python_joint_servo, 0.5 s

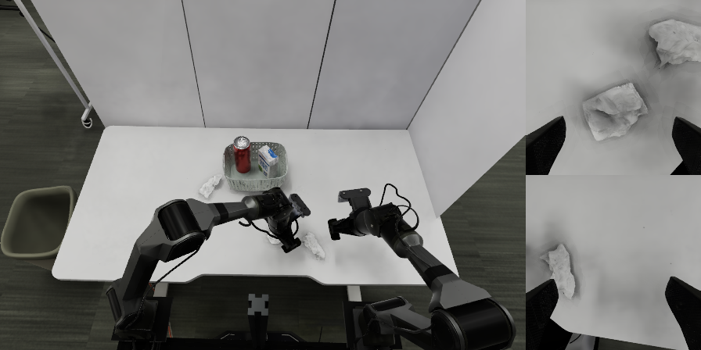R joints 15 69 -35 -3 41 3, 234 -251 128, 34 7 -94, 23 -97 1, 99. L joints -57 123 -87 2 53 -2, 238 -61 46, 5 -7 -100, -83 -56 0, 99. Camera -146 -15 959, 55 1 -84, 3 -100 1
right.servo_j([0.256, 1.203, -0.610, -0.054, 0.719, 0.050])
right.gripper.move(0.099)
left.servo_j([-0.992, 2.140, -1.523, 0.036, 0.920, -0.031])
left.gripper.move(0.099)

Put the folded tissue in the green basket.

right.gripper.move(0.100)
left.servo_j([-0.979, 2.211, -1.465, 0.034, 0.778, 0.042])
left.gripper.move(0.100)
